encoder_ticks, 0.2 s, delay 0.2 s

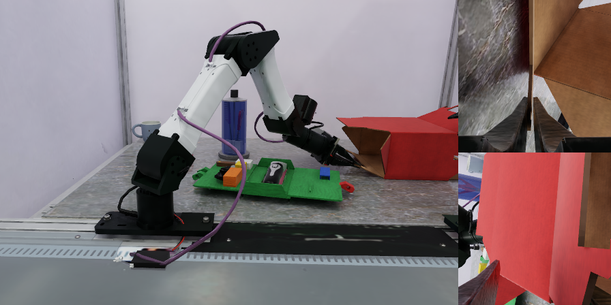R joints -45 88 40 -2 -73 20, 308 -373 145, 80 56 -22, 4 -41 -91, 41. L joints -39 135 80 23 39 -65, 335 -141 30, 10 -90 -42, -1 -42 91, 3. Camera -551 157 300, 96 4 -26, 4 -100 0
1541,3051,2508,2029,1216,2278,41,1599,3582,2953,2308,2492,1313,3

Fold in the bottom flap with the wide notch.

1468,2837,2437,1889,1309,2285,40,1596,3580,2952,2301,2475,1314,0
